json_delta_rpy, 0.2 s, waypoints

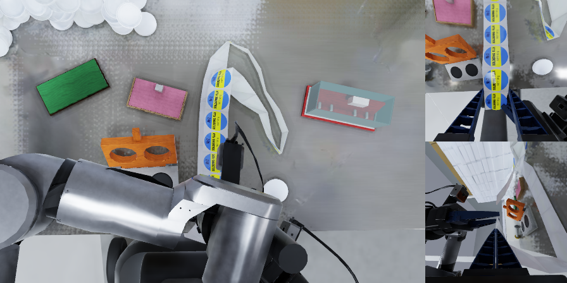R 197 -71 126, 74 66 11, 1 15 -99, 0. L 240 -55 132, 9 10 -99, -13 -99 -11, 51. Camera 315 -28 839, 6 -4 -100, -1 -100 4

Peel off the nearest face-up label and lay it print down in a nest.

{"right": {"position": {"x": 0.1, "y": 0.2, "z": -0.3}}, "left": {"position": {"x": -0.1, "y": -0.1, "z": -0.2}, "grip": 0.39}}
